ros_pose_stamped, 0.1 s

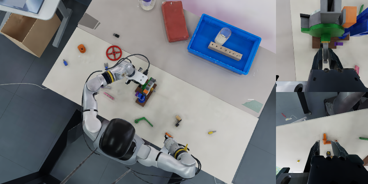R 102 -238 39, 13 -3 -99, 24 97 0, 29. L 327 41 79, -5 -48 -88, -99 13 -2, 12. Camera 49 -72 1468, 16 7 -98, 40 -91 0
right_pose: {position: {x: 0.1024, y: -0.2382, z: 0.0390}, orientation: {x: 0.119, y: 0.991, z: -0.006, w: 0.065}}
right_gripper: {position: 0.0292}
left_pose: {position: {x: 0.3273, y: 0.0411, z: 0.0786}, orientation: {x: 0.637, y: -0.730, z: 0.170, w: 0.181}}
left_gripper: {position: 0.0121}

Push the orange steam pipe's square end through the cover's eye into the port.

right_pose: {position: {x: 0.1012, y: -0.2371, z: 0.0308}, orientation: {x: 0.109, y: 0.984, z: -0.023, w: 0.138}}
right_gripper: {position: 0.0295}
left_pose: {position: {x: 0.3274, y: 0.0412, z: 0.0786}, orientation: {x: 0.637, y: -0.730, z: 0.170, w: 0.180}}
left_gripper: {position: 0.0000}
